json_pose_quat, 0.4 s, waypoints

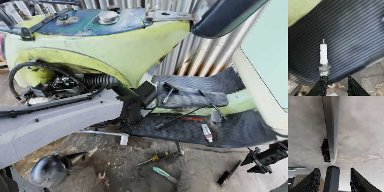R 160 -553 -213, -28 52 -81, -80 -59 -10, 37. L 289 54 73, 19 -4 -98, -65 -76 -9, 26. Camera 70 16 553, 61 1 -79, 1 -100 0
{"right": {"position": [0.160, -0.553, -0.213], "rotation": [0.183, -0.854, 0.417, 0.253], "gripper": 0.037}, "left": {"position": [0.289, 0.054, 0.073], "rotation": [0.014, -0.932, 0.348, -0.097], "gripper": 0.026}}

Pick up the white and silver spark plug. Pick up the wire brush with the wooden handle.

{"right": {"position": [0.166, -0.545, -0.277], "rotation": [0.177, -0.858, 0.415, 0.246], "gripper": 0.036}, "left": {"position": [0.315, 0.064, 0.020], "rotation": [0.034, -0.930, 0.350, -0.109], "gripper": 0.025}}
